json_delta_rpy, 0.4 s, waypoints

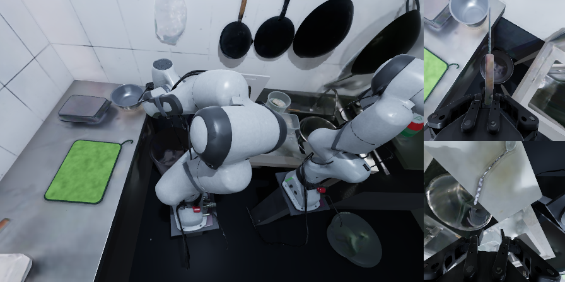R 233 -590 459, 27 28 -92, -66 75 3, 46. L 397 383 547, 19 7 -98, 36 -93 0, 22. Camera -259 311 1274, 53 -16 -83, -17 -98 8

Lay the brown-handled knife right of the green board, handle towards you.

{"right": {"position": {"x": -46.5, "y": -102.1, "z": -92.9}, "rotation": {"roll": -0.5, "pitch": 0.1, "yaw": -22.4}}, "left": {"position": {"x": 37.0, "y": 138.9, "z": -66.6}, "rotation": {"roll": 0.0, "pitch": -0.2, "yaw": 28.8}, "grip": 0.01}}
